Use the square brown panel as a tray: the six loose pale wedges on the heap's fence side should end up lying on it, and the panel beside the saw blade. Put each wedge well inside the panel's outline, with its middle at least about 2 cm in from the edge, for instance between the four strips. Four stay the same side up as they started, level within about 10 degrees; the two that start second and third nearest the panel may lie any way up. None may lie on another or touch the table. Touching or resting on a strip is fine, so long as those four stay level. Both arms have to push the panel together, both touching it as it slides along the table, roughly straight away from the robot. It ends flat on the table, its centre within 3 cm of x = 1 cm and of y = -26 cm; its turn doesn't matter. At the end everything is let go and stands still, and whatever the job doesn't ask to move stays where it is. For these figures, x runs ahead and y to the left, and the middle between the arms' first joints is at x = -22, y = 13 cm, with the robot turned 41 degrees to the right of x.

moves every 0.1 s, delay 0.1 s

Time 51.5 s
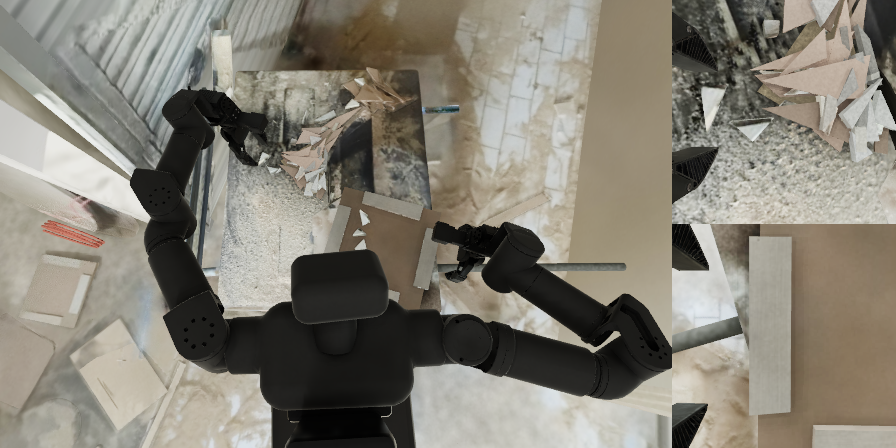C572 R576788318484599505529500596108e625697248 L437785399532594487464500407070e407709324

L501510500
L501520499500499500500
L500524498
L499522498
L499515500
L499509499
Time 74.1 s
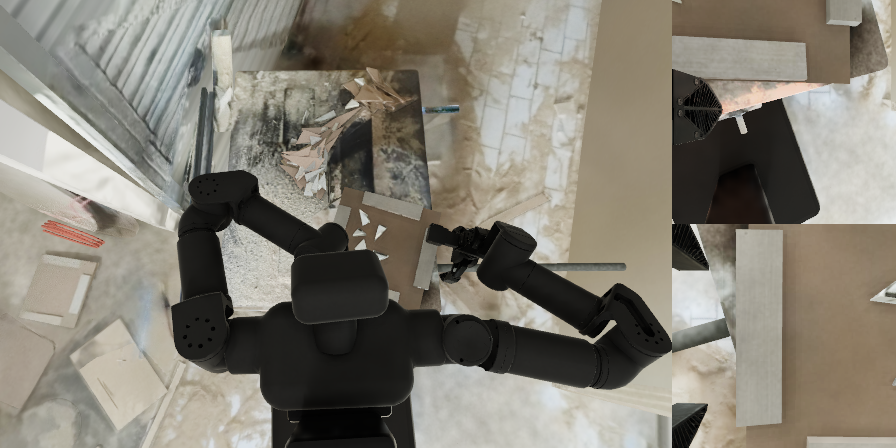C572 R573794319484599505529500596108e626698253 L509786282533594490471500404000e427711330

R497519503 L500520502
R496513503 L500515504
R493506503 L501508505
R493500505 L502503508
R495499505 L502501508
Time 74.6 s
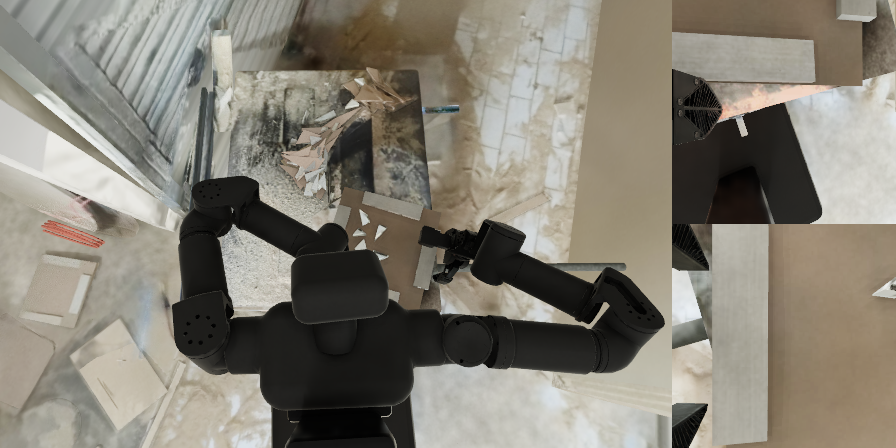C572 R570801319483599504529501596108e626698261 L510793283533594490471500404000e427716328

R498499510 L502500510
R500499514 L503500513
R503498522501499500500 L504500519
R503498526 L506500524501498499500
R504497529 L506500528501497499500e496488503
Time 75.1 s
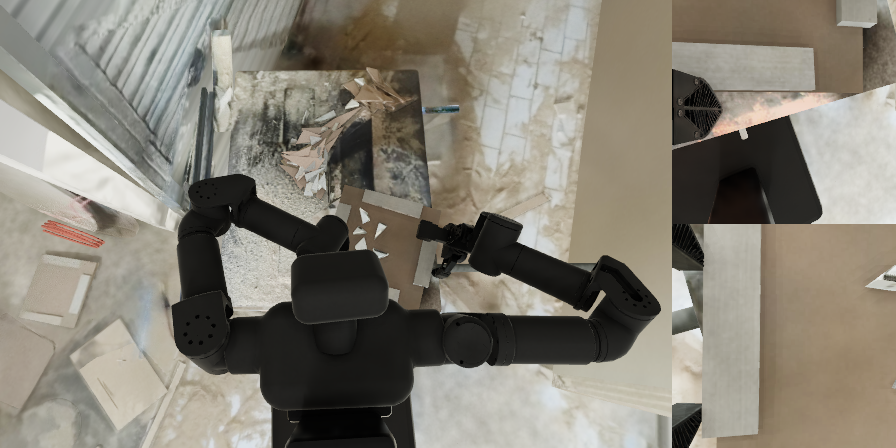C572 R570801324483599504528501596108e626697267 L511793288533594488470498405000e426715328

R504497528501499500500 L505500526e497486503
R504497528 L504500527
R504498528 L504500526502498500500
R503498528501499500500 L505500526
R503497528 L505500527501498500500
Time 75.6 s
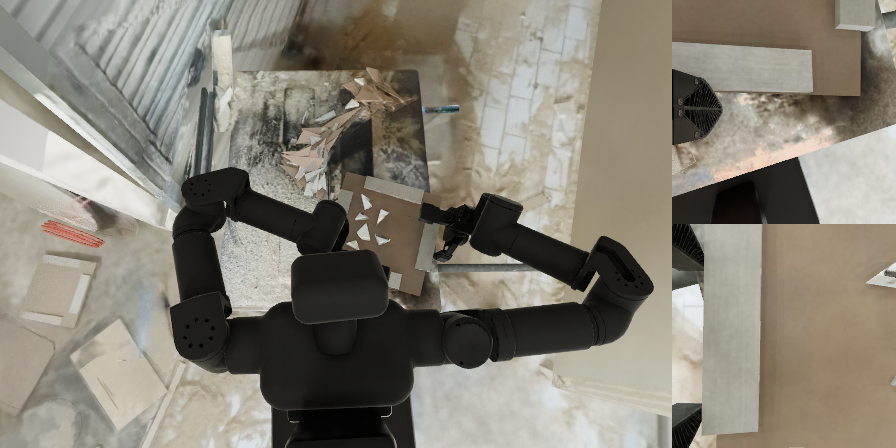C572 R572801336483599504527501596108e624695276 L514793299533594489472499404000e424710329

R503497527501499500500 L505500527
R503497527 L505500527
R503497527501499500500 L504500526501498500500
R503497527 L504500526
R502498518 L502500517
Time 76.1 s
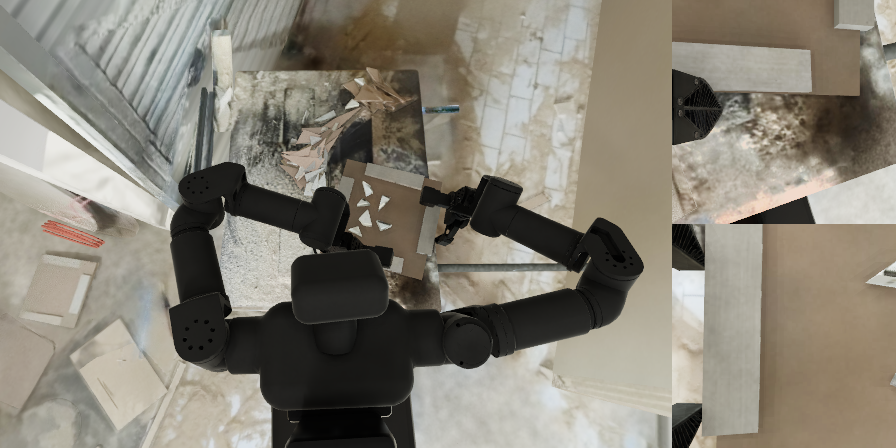C572 R573801348483599504525501597108e622694284 L516793310534594490474499404000e424707330

R501498515501499500500 L502500516501498500500
R501499515 L502500515
R501499516 L503500518
R501499509 L501500511
R501500507 L501501509
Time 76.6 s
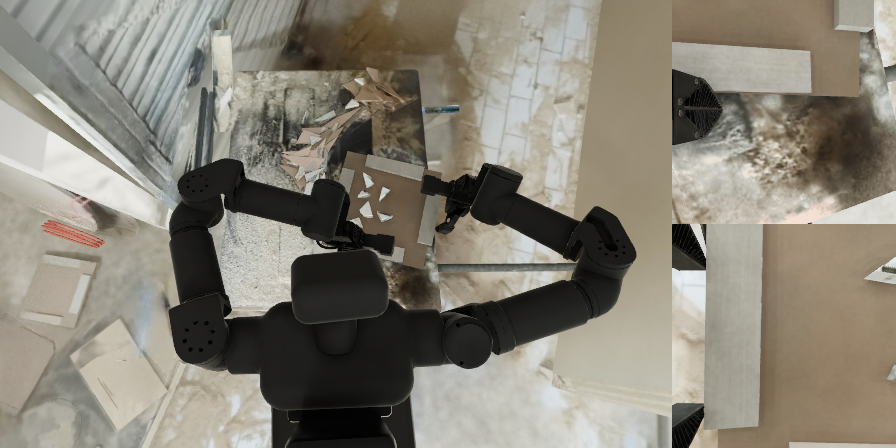C572 R574800356483598505524500597108e620693289 L517793317534594490475499403000e424705330

R501501507 L501501509
R500501507 L501500511
R500501505499499500500 L501500510
R500501504 L501500510501499500500e501504499
R500502505 L501500509e500505499
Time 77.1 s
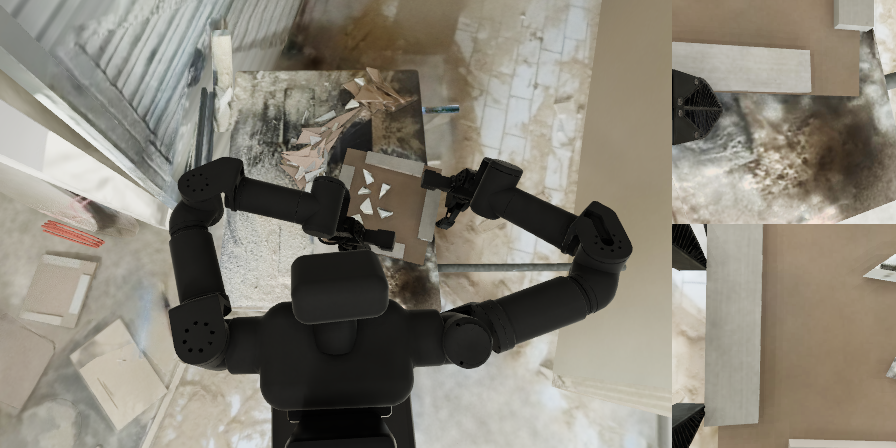C572 R574800359483598504524500597108e619693292 L518793320534594491475499403000e424704330

R500502505 L502500508
R500501502 L501500506
L500500505
R500502498 L500500503
R500502498 L500500503
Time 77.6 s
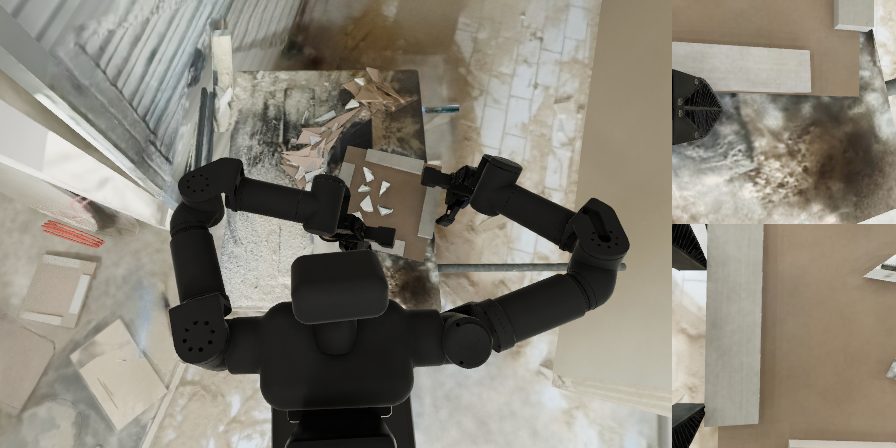C572 R575800361483599504524500597108e618693293 L518793322534594491476499403000e424705330

R500501498 L500500503
R500501499 L500500503
L500500503
L500500502
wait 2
R506497499 L498497494
R513494497 L497494488
R516483497 L497483481
R515470500 L497474479
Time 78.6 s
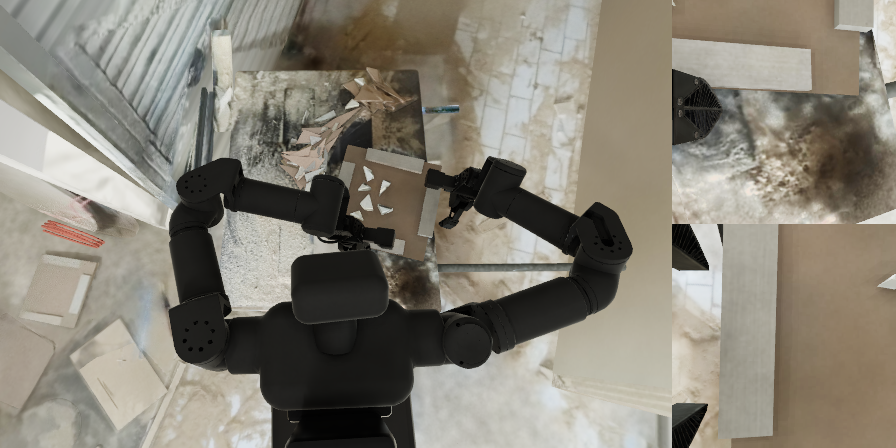C572 R578800359483599502523502597108e619693290 L517791320534594492477500403000e424705330

R512464504 L499469485500500500540
R509464504 L499468489500500500540
R505466505 L500470492500501499540
R504468506 L500473494500501499540e499472502
R502480506 L500485496500501500540e500478501
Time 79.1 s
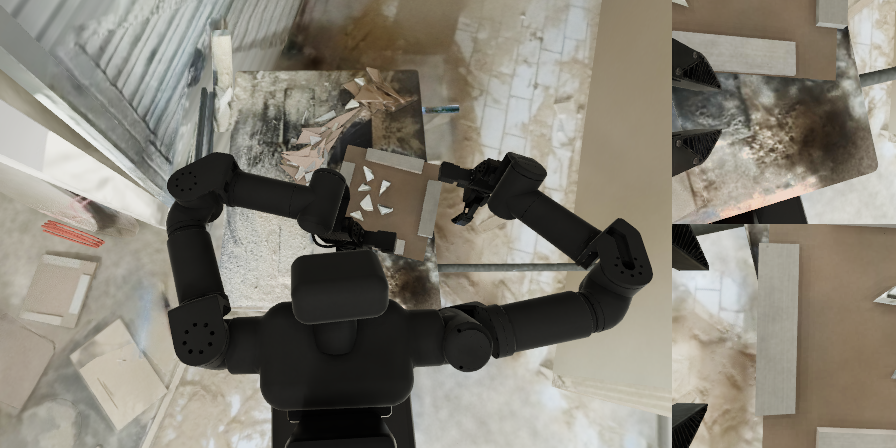C572 R583786357483599502523502597108e622691282 L516777314534594492477499403043e423700331

R500490506 L499495500501501501540
R500495504 L498501497499501501540
R500495504 L499501497499501500533
R500495504 L499501497500500500521
R500497502 L499501496499500500509
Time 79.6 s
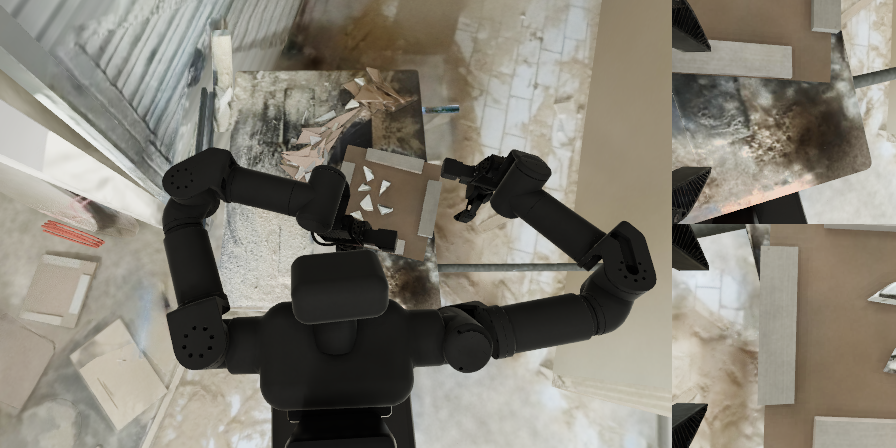C572 R583782358483599503523501597108e623691281 L516774315534594492477500403103e423695331

L499501496
hold
hold
hold
hold
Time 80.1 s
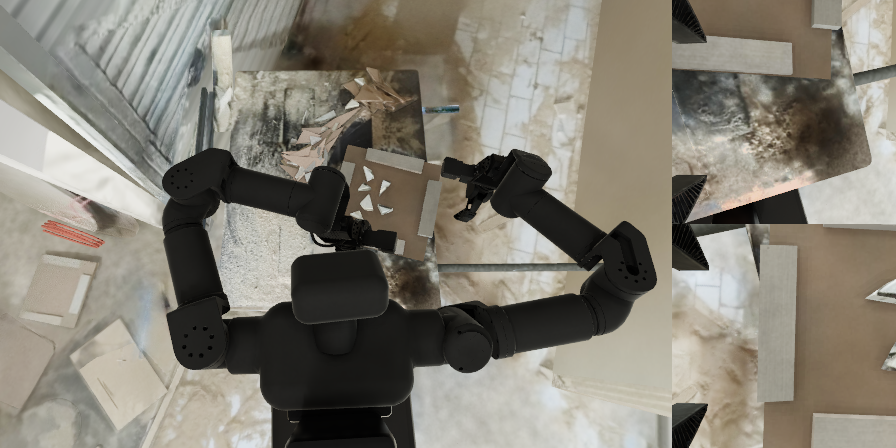C572 R583782359483599504523500597108e623691281 L516774314534594491477500403109e423695331

hold
hold
hold
hold
hold
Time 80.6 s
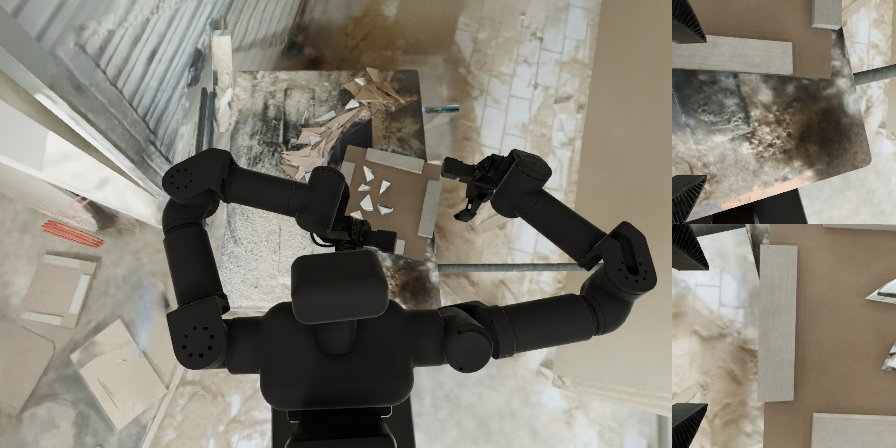C572 R583782359483599504523500597108e623691281 L516774314534594491477499403109e423695331

hold
hold
hold
hold
hold
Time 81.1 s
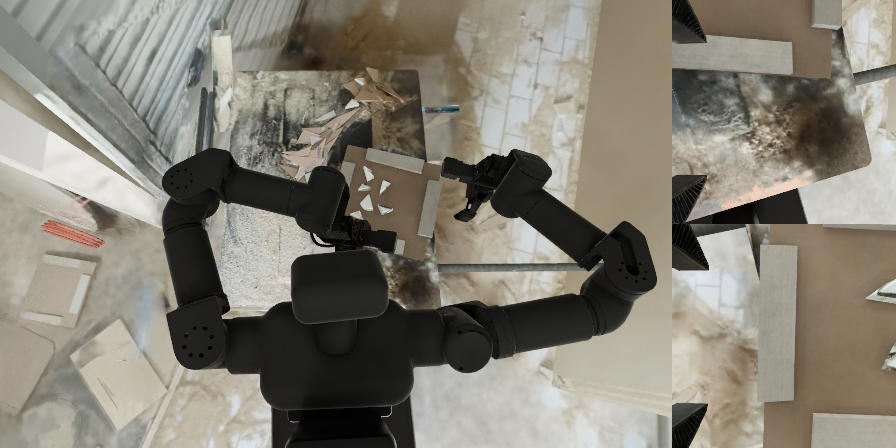C572 R583782359483599504523500597108e623691281 L516774314534594491477499403109e423695331

done
